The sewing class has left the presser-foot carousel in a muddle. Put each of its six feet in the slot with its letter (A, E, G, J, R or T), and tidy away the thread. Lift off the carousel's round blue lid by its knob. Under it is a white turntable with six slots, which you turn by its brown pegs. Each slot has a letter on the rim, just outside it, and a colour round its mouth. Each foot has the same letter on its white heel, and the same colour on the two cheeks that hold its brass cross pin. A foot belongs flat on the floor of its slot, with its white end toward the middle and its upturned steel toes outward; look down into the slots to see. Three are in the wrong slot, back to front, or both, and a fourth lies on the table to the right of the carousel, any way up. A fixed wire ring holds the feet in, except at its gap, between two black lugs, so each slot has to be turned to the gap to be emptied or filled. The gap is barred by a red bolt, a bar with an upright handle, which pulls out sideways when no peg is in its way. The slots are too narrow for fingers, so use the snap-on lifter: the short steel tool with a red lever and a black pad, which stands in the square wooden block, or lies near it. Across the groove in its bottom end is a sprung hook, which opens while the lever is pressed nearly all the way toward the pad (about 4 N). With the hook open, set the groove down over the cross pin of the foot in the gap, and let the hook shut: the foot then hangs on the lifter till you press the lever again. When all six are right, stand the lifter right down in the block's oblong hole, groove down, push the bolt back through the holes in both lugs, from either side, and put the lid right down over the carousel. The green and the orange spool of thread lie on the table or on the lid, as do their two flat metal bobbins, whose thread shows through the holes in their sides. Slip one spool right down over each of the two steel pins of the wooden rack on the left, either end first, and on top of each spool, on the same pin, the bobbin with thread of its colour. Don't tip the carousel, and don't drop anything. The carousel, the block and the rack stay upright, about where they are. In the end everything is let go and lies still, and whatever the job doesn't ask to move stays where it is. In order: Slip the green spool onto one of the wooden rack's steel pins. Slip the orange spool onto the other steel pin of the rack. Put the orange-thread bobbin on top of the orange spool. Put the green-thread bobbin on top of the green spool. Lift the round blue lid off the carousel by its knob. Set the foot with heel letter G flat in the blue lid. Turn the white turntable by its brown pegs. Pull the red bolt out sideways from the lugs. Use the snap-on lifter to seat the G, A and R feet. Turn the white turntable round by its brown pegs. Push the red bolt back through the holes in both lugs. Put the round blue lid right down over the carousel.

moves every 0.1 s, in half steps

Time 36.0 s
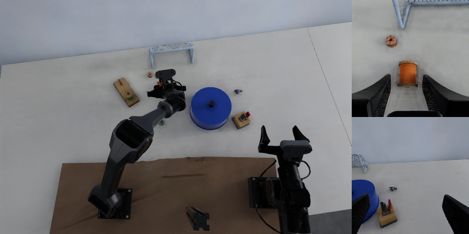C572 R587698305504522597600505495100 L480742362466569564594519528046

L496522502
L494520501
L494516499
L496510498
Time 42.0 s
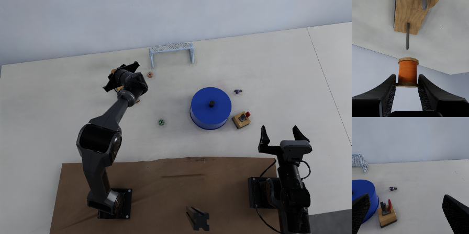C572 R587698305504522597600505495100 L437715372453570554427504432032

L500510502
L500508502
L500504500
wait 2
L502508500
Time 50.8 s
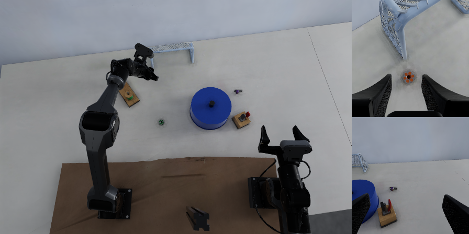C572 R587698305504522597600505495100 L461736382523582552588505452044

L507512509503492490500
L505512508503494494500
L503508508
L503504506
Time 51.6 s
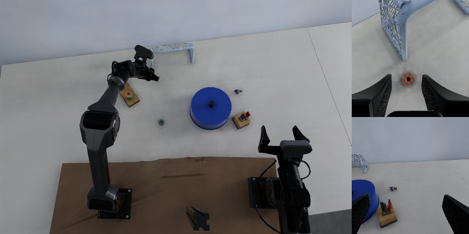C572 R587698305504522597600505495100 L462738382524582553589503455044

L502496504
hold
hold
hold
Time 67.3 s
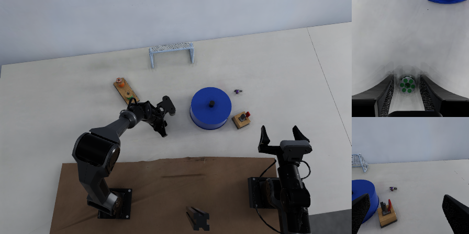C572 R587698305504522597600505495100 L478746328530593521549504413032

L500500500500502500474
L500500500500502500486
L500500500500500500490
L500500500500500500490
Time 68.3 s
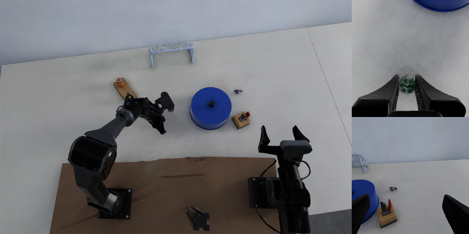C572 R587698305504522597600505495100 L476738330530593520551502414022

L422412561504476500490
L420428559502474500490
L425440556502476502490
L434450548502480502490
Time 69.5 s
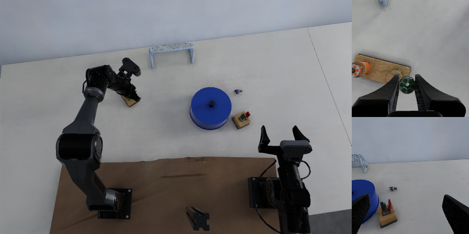C572 R587698305504522597600505495100 L448721352522593530576503436022

L468498517500490502490
L475502514500492504490
L477506510500494504490
L479506512500494502490
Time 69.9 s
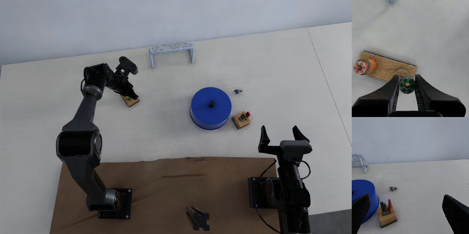C572 R587698305504522597600505495100 L445723353521593530578502438022

L481502512
L485502511
L489504509
L491502509
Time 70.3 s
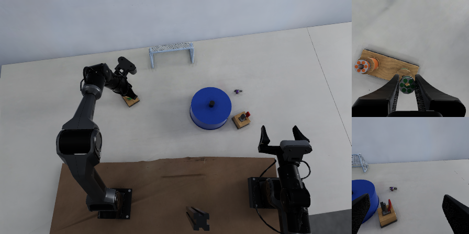C572 R587698305504522597600505495100 L444724354520593529579502439022

L493500507
L494498503
L494496503
L494498503
L494496503
L494496503
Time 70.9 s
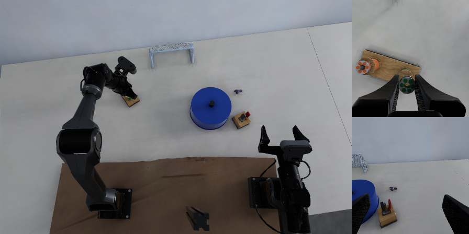C572 R587698305504522597600505495100 L443724354520593530579502439022

L496498502
L498498502
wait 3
L498504500
L498510502502500500490
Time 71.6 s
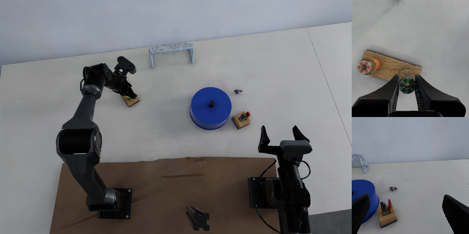C572 R587698305504522597600505495100 L443724355520593531580503440022

L498516502504500498490
L500514500
L502508498
L504502498
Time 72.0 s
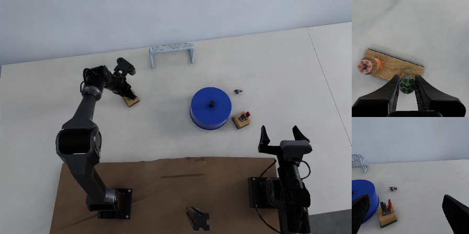C572 R587698305504522597600505495100 L442726355519593532580504440022

L506500499
L506500499
L506500499
L504500498
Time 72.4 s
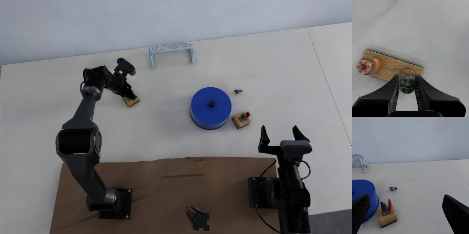C572 R587698305504522597600505495100 L442727355520593532580504440022

hold
hold
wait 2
L500502500
L500506500
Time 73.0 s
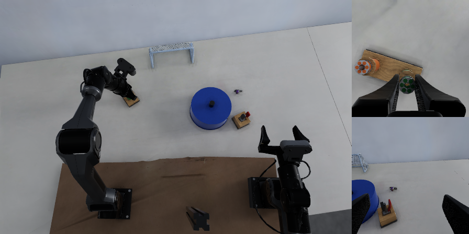C572 R587698305504522597600505495100 L443727355520592532580503440022

L500512502
L500516502498500502490
L500514500
L500518500
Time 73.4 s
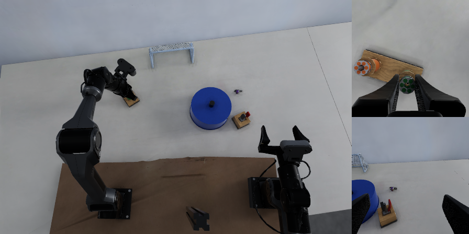C572 R587698305504522597600505495100 L443728355520592532580504440022

L498522500
L498520500
L498522498
L498526500
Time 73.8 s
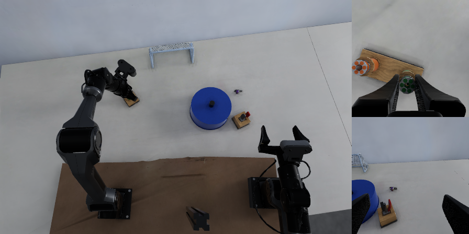C572 R587698305504522597600505495100 L443729355520593532580503440022

L498522500
L498518500
L500512500
L500510500
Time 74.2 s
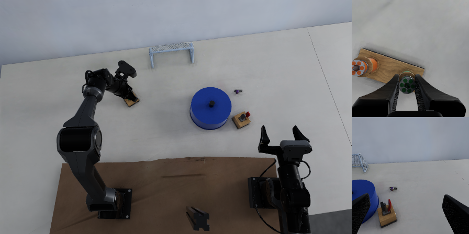C572 R587698305504522597600505495100 L443731355520593532580503440022

L500510500
L498506500
hold
hold
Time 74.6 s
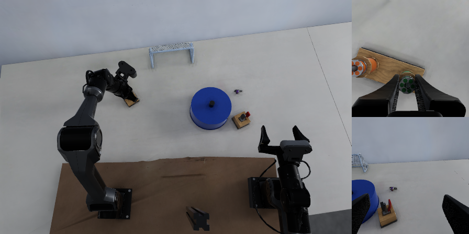C572 R587698305504522597600505495100 L442732355520593532580503440022

hold
R492492505492496499495 L500500500500502502516
R481484512482490500495 L498500500500502502516
R466474523472484498488 L498470498500500502511
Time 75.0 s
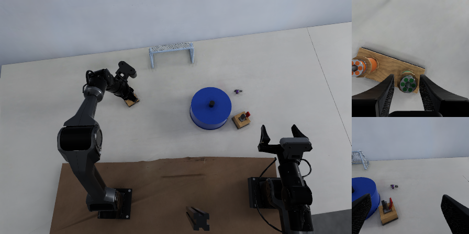C572 R585697306502528596600504497094 L442732355519593531580503440037

R455468532464478497490 L496440496
R466478525472484498494 L496438496
R459484533470484497490 L498450496
R450488540464480497490 L500472496
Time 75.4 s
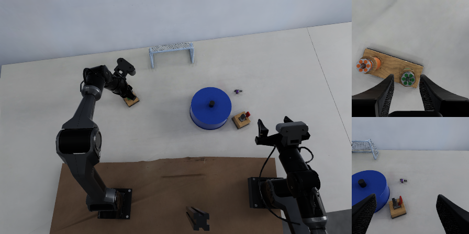C572 R579693311492545589600503507080 L442726354519593531579504439037

R439492553460478494486 L500482498
R437498557461478493490 L500484498
R454502542470484493495 L500484498
R454512540473486492490 L500484498
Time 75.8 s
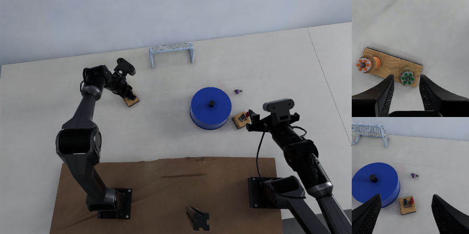C572 R570692319485562577598502517066 L442726354519593531579504439037

R446518543471484491490 L500486500
R444520541473484492495 L500490502
R444524539475484492491 L500494500
R440536539473484490491
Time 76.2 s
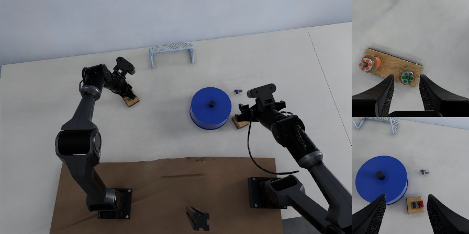C572 R562696326482575564597501526054 L442724354519593531580504440037

R438536541473484490495
R437544537473484490495
R437548533473484488500
R435552528473484488500
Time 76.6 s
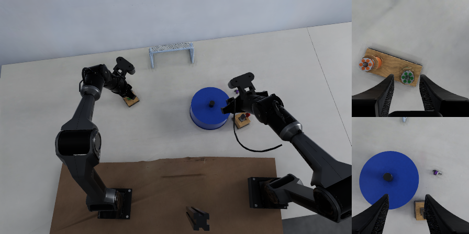C572 R551704333482585550594500534047 L442724354519593531580504440037

R452538518481488490500
R455542514483488490500
R453546512483488490500
R453548512483488490500
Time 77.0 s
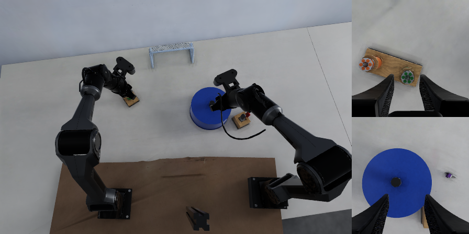C572 R544711336483590540592499540047 L442724354519593531580504440037

R459542508485490491500
R469530505489492493500
R478524502490494495500
R484522503492494495500
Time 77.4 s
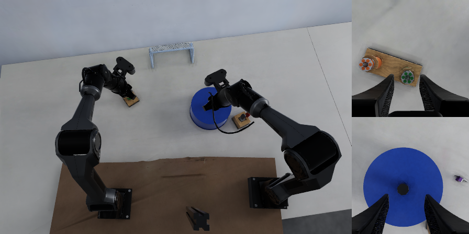C572 R539717338485593534590499543047 L442724354519593531580504440037

R486520501494494495500
R486518499494496495500
R486516499496496498500
R490512499
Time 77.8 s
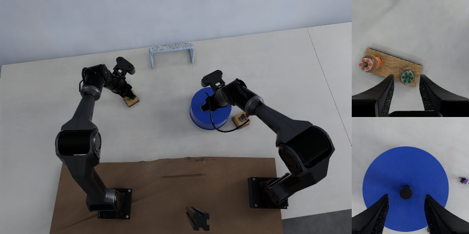C572 R537720338486594531589498545047 L442724354519593531580504440037

R494512499
R494512501
R494510501
R494508499
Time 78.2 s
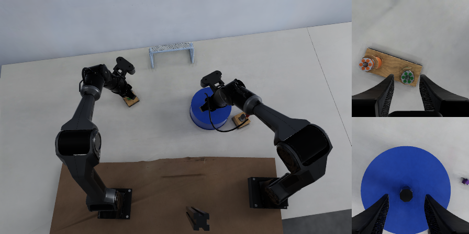C572 R537721338486594531589498545047 L442724354519593531580504440037

R496506498
R496504498
R498504496
R498504496
R498504498
R498504498
hold
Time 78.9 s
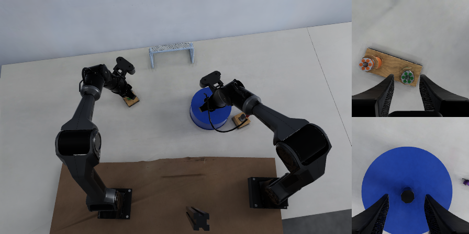C572 R536722338486594531589498545047 L442724354519593531580504440037

hold
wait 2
R500512502
R500520504
R497524506
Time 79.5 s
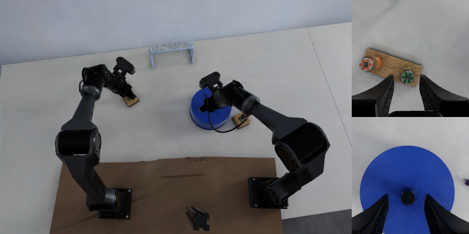C572 R536724338486594531589498546047 L442724354519593531580504440037

R497520506
R498514504
R500512504
R500514502
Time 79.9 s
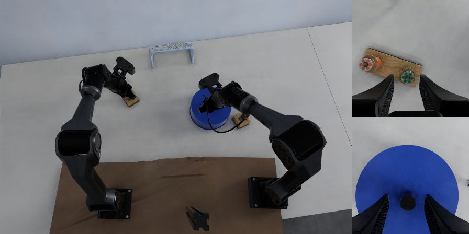C572 R536726339486594531589498546047 L442724354519593531580504440037

R500514502
R500512502
R500510502
R500506502
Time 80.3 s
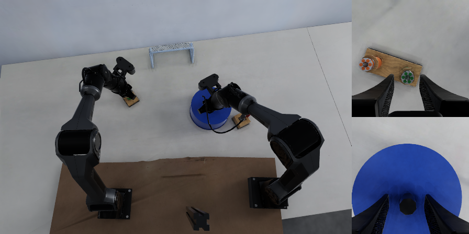C572 R536728339486594531589498546047 L442724354519593531580504440037

hold
hold
hold
hold
R500500500500500500462
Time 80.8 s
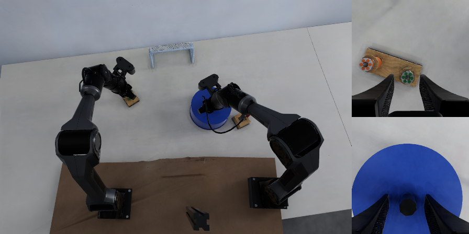C572 R536729339486594531589498546040 L442724354519593531580504440037

R500500500500500500462
R500498500500500500477
R500500500500500500490
R500500500500500500489
